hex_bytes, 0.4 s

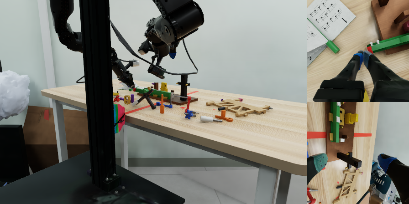R 57 79 868, 24 66 71, 40 -74 54, 95. L -102 200 1068, 51 80 31, 47 4 -88, 0. Camera 230, 0 25 97, 100 0 0

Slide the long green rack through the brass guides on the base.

800800800800800800000823873814800800800FFF
